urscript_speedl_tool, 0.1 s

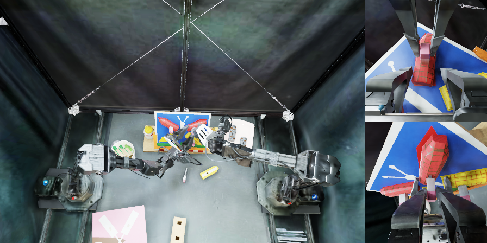R 80 1021 438, -46 64 62, 56 75 -36, 12. L 63 1045 457, 65 -14 75, 57 74 -36, 41. Camera 1244, 2 90 43, 100 -3 0

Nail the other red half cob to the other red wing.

speedl(in_tool([0.019, 0.001, 0.010, 0.00, 0.00, 0.00]), a=5) # right
rq_move(255) # right
speedl(in_tool([0.000, 0.000, 0.000, 0.00, 0.00, 0.00]), a=5) # left
rq_move(101) # left
